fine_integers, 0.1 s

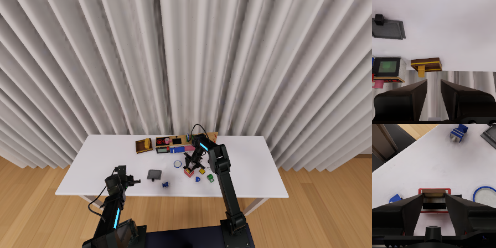R 350 -50 58, -45 44 -78, 71 70 -1, 32. L 285 312 154, 77 2 -64, -2 100 1, 18. Camera -112 -5 1016, 68 -4 -73, -6 -100 0
34969,-5025,5824,-9684,-22941,-3306,3250,28506,31222,15433,-202,22637,188,1770

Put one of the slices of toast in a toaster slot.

35042,-4956,5505,-9666,-22948,-3340,1962,28506,31238,15433,-205,22639,194,1724
